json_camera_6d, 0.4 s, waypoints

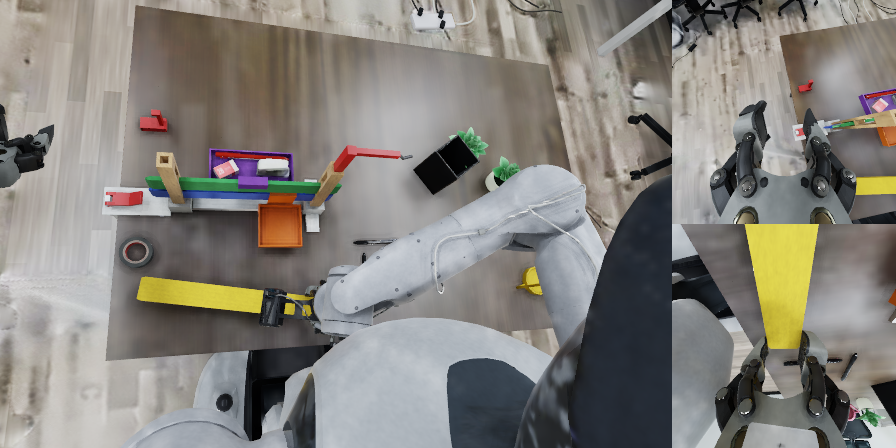R -42 177 823, -26 24 93, 9 -96 27, 44. L -445 -138 560, -4 -65 75, 96 18 21, 47. Camera 875, 26 -24 -94
{"right": {"position": [-0.042, 0.177, 0.823], "rotation": [-0.961, -0.156, -0.229, 0.091, -0.958, 0.271], "gripper": 0.044}, "left": {"position": [-0.445, -0.138, 0.560], "rotation": [0.279, -0.733, -0.620, 0.959, 0.185, 0.214], "gripper": 0.047}}

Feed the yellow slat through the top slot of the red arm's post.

{"right": {"position": [-0.012, 0.145, 0.786], "rotation": [-0.959, -0.116, -0.260, 0.080, -0.986, 0.148], "gripper": 0.000}, "left": {"position": [-0.445, -0.138, 0.560], "rotation": [0.279, -0.734, -0.620, 0.959, 0.183, 0.214], "gripper": 0.047}}
